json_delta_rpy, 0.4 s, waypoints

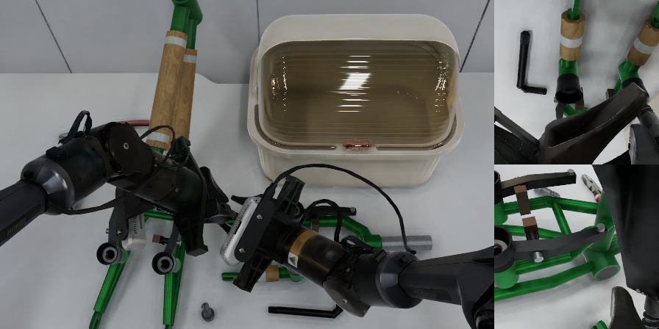R 350 59 149, 59 70 -40, 80 -45 38, 34. L 345 77 175, 14 -47 -87, 98 21 4, 20. Camera -13 -8 852, 54 6 -84, 3 -100 -5

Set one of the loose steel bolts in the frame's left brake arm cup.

{"right": {"position": {"x": -29.2, "y": -32.8, "z": 16.0}, "rotation": {"roll": -0.1, "pitch": 0.4, "yaw": 0.1}}, "left": {"position": {"x": 1.9, "y": 2.1, "z": 0.0}, "rotation": {"roll": -0.4, "pitch": 0.0, "yaw": 0.9}, "grip": 0.00}}
